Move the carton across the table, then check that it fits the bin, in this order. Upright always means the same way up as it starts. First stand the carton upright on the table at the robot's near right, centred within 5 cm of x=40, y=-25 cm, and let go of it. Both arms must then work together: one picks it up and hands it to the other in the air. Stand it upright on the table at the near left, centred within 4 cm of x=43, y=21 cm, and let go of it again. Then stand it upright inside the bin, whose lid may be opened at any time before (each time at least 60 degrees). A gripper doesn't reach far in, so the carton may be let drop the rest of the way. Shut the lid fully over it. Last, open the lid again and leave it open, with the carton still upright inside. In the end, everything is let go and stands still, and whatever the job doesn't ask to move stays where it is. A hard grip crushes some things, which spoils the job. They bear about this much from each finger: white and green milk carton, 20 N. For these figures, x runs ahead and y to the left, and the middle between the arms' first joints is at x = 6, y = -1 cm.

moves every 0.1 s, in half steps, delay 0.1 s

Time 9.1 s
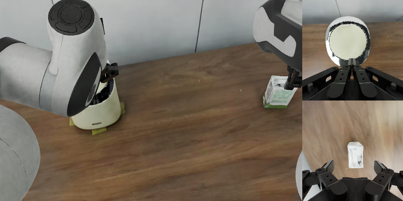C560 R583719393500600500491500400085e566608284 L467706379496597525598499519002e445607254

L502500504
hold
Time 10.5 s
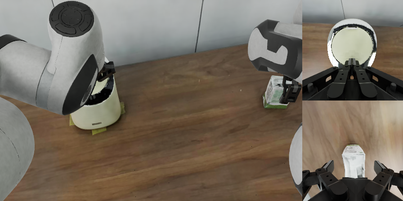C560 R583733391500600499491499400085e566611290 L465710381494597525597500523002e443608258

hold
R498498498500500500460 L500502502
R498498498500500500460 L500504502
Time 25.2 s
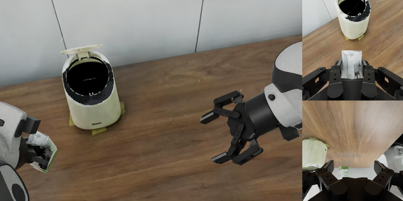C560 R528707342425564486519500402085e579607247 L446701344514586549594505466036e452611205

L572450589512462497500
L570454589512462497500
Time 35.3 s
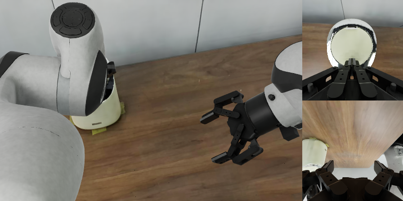C560 R528707342425564486519500402085e579607247 L465710381494597525597500523002e461610255

L498516504
L500514506
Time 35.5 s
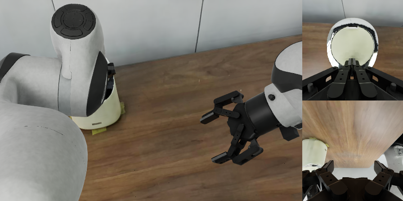C560 R528707342425564486519500402085e579607247 L465712382493597525597500524002e462610255

L500512504
L500510504
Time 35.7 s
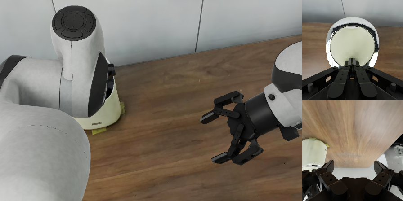C560 R528707342425564486519500402085e579607247 L465713382493597525597500524002e463611256

L502508504
L502510504
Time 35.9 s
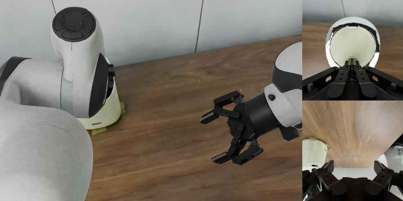C560 R528707342425564486519500402085e579607247 L465714382494597525597500524002e464611256

L502508504
L502506504
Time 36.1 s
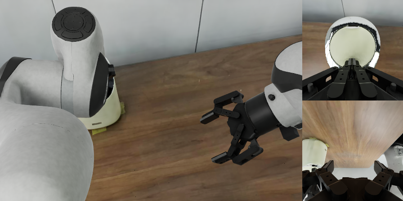C560 R528707342425564486519500402085e579607247 L465714382494597525597500524002e464611257

L502506504
L502506504
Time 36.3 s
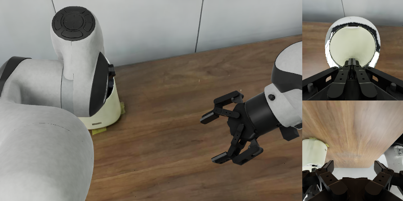C560 R528707342425564486519500402085e579607247 L465714382494597525597500524002e464611257

L502506504
L502506504
L502506504
L502506504
L505486490502500500540
L508466476502500500540
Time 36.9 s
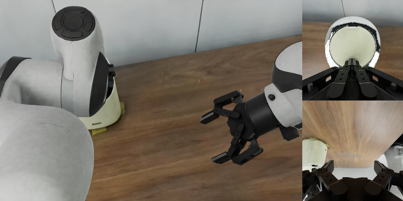C560 R528707342425564486519500402085e579607247 L465714382493597525597500524005e463610255

L511464457500500500540
L507480454498500500540
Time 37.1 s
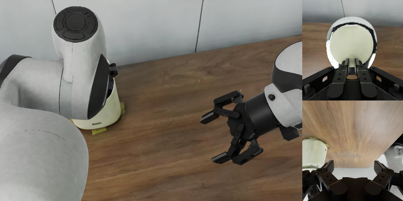C560 R528707342425564486519500402085e579607247 L466709378494597525597500523022e461609252

L510482439500500500540
L516460441518500503540
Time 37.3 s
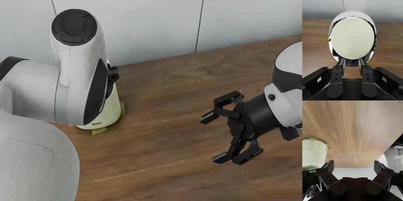C560 R528707342425564486519500402085e579607247 L467708373493597525597501524038e463609245

L516438449537502509540
L506454468535500508538
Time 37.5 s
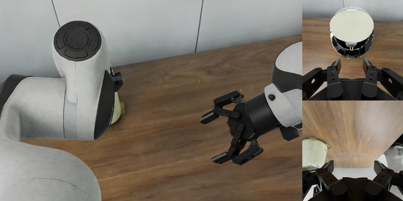C560 R528707342425564486519500402085e579607247 L469700368490592538597501523055e470611233

L500482476520500503530
L494492500506500498522
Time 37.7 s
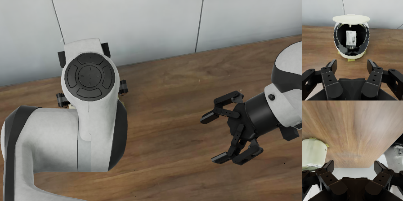C560 R528707342425564486519500402085e579607247 L469698365489588545597500524076e475613225

L496494502502500500513
L502502498500502500505
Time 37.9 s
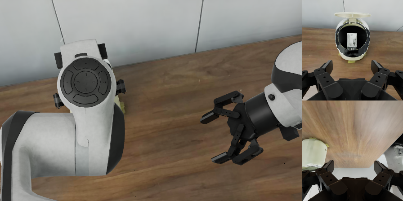C560 R528707342425564486519500402085e579607247 L469698366489588546597500524085e475613224

hold
hold
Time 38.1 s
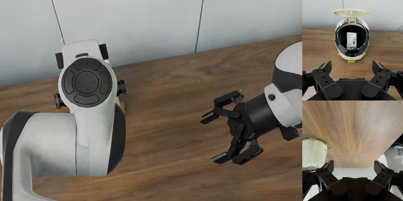C560 R528707342425564486519500402085e579607247 L469698366489588546597500523085e475613224

hold
hold
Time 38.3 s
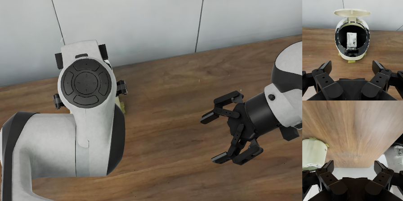C560 R528707342425564486519500402085e579607247 L469698366489588546597500523085e475613224

hold
hold
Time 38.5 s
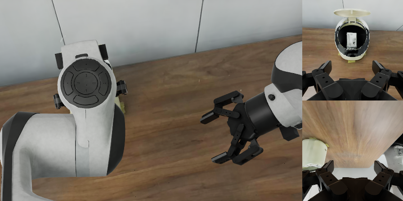C560 R528707342425564486519500402085e579607247 L469698366489588546597500523085e475613224

hold
hold
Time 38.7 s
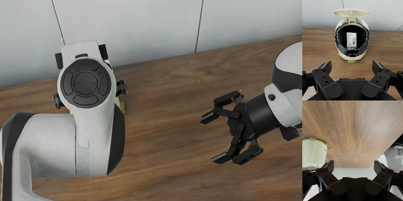C560 R528707342425564486519500402085e579607247 L469698366489588546597500523085e475613224

hold
hold
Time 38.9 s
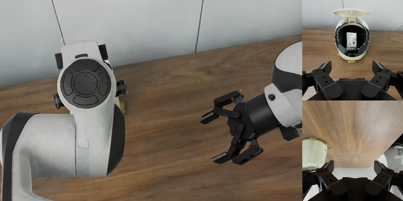C560 R528707342425564486519500402085e579607247 L469698366489588546597500523085e475613224

hold
hold
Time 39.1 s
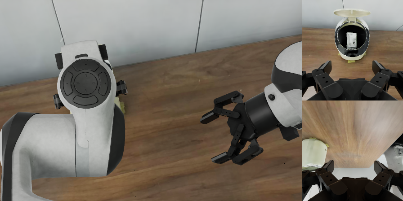C560 R528707342425564486519500402085e579607247 L469698366489588546597500523085e475613224

hold
hold
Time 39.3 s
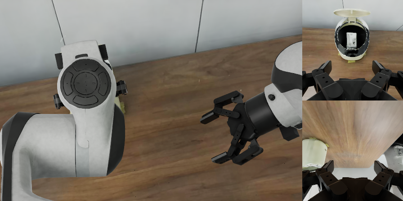C560 R528707342425564486519500402085e579607247 L469698366489588546597500523085e475613224

hold
hold
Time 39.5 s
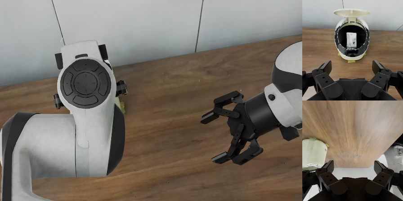C560 R528707342425564486519500402085e579607247 L469698366489588546597500523085e475613224

done
